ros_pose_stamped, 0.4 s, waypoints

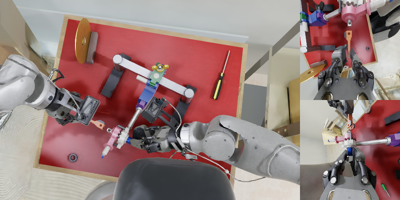R 246 79 172, -12 89 -44, 69 -25 -68, 18. L 289 226 170, -17 -54 -82, -95 31 -1, 7. Camera 179 26 1255, 16 2 -99, 13 -99 0
right_pose: {position: {x: 0.2458, y: 0.0786, z: 0.1723}, orientation: {x: -0.775, y: -0.343, z: -0.151, w: 0.509}}
right_gripper: {position: 0.0178}
left_pose: {position: {x: 0.2892, y: 0.2265, z: 0.1695}, orientation: {x: 0.559, y: -0.774, z: 0.178, w: 0.238}}
left_gripper: {position: 0.0066}

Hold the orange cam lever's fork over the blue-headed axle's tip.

right_pose: {position: {x: 0.2458, y: 0.0785, z: 0.1721}, orientation: {x: -0.775, y: -0.343, z: -0.151, w: 0.508}}
right_gripper: {position: 0.0000}
left_pose: {position: {x: 0.2856, y: 0.2206, z: 0.1735}, orientation: {x: 0.553, y: -0.778, z: 0.176, w: 0.240}}
left_gripper: {position: 0.0000}
